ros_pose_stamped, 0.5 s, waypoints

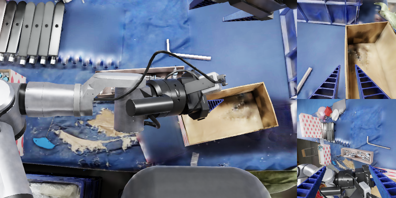R 445 -90 307, 16 64 -75, 5 -76 -64, 99. L 326 -145 74, 18 -82 -55, -98 -22 0, 35. Camera 161 8 865, 19 4 -98, 1 -100 -4
right_pose: {position: {x: 0.4447, y: -0.0901, z: 0.3067}, orientation: {x: -0.935, y: 0.004, z: -0.085, w: 0.344}}
right_gripper: {position: 0.0993}
left_pose: {position: {x: 0.3263, y: -0.1453, z: 0.0744}, orientation: {x: 0.688, y: -0.549, z: 0.370, w: 0.297}}
left_gripper: {position: 0.0347}

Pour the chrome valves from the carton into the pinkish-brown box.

right_pose: {position: {x: 0.4448, y: -0.0901, z: 0.3069}, orientation: {x: -0.935, y: 0.004, z: -0.085, w: 0.345}}
right_gripper: {position: 0.0999}
left_pose: {position: {x: 0.3222, y: -0.1282, z: 0.1296}, orientation: {x: 0.688, y: -0.549, z: 0.370, w: 0.297}}
left_gripper: {position: 0.0357}
